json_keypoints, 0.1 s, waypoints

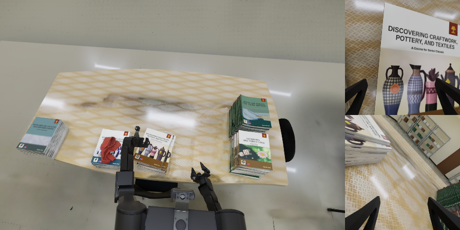R 395 -110 177, 93 33 -19, 37 -69 63, 69. L 542 277 174, 43 -34 -84, -16 -94 30, 99. Camera -101 42 1474, 57 3 -82, 7 -100 2
{"right": {"points": [284.1, -149.1, 199.9, 378.7, -79.5, 148.9, 411.7, -140.5, 204.6]}, "left": {"points": [491.2, 317.7, 274.6, 533.1, 220.8, 192.0, 551.6, 333.0, 155.9]}}

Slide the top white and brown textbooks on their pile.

{"right": {"points": [276.1, -121.8, 191.5, 364.3, -49.9, 136.9, 396.4, -84.5, 199.1]}, "left": {"points": [499.6, 319.5, 236.5, 539.0, 222.2, 153.2, 556.8, 334.1, 116.2]}}
